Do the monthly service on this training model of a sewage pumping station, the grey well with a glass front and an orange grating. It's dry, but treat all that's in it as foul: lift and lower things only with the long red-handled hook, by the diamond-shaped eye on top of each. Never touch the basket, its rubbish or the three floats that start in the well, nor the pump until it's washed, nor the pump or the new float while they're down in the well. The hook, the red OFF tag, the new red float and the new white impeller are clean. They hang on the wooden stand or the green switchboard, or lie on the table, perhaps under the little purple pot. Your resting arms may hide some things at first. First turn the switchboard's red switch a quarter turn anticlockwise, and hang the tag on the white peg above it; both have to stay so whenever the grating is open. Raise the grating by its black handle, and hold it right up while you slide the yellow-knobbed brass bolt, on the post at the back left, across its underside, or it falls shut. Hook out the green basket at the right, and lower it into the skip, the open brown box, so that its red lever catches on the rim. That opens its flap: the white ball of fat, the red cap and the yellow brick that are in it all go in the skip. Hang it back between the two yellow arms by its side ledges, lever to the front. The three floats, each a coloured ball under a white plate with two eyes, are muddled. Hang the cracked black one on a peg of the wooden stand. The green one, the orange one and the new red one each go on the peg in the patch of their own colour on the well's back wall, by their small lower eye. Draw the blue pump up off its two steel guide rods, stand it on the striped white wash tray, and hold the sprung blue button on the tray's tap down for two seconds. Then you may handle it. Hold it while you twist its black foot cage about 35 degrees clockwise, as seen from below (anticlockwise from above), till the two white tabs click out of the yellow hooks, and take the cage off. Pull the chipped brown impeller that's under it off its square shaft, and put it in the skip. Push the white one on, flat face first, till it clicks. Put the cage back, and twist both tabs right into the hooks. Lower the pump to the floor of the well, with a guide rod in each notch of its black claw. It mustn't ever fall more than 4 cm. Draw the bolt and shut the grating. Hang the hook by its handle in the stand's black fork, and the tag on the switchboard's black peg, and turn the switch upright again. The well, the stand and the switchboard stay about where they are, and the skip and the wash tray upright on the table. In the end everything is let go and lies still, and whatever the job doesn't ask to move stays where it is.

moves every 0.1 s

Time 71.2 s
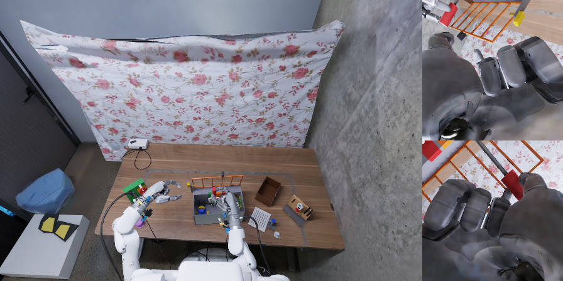C549 R499752384425534557440500420019e567772250 L455737376582557506487509599038e418776269

R530501506 L476513490498499491500
R539502507501502499490 L469516490497499489500
R528501505 L478512494498498493500e496496481
R527503505500502499490 L480514494498498493500e496495478
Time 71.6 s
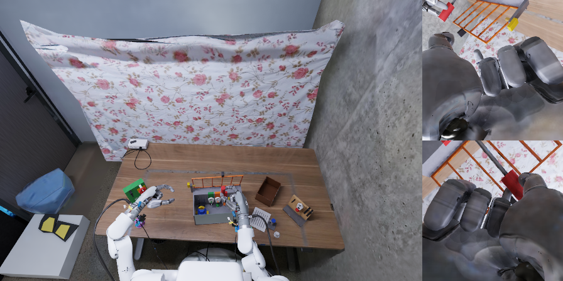C549 R511752386426534558438501421019e571769246 L446741373588547505488512599038e420775262

R531504506 L480519488498499491500
R539505507500502500490 L475523487497498489500
R528505505 L482516491498498492500
R524512504500502499490 L484518490498498492500e502495481
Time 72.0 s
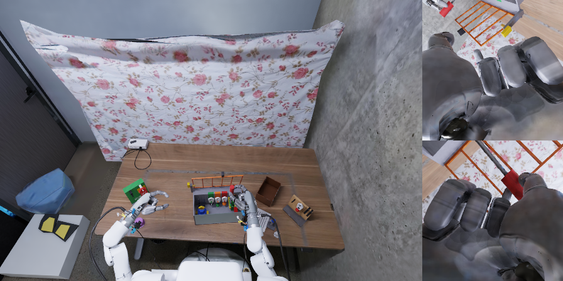C549 R521753387427533560437501423019e574767243 L439747370593537505488516598038e423775256

R522516504 L485520487499498490500e502494478
R524519505499502499490 L483526487497498491500
R518515504 L487520490498498493500
R509514502 L493510495499499496500
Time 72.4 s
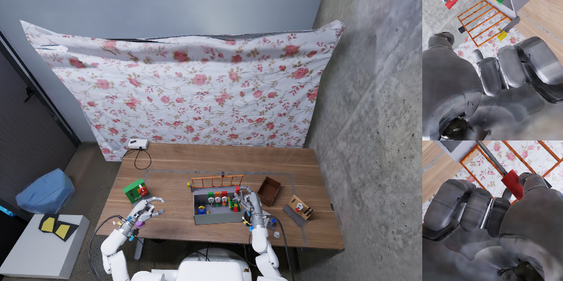C549 R529759389428534561436501424019e575766241 L434754365596526507488518598038e424773250

R503514500 L498504498e495497493
R500514500 Le492496493
R499512500 L501503499
R499510499 L501502500
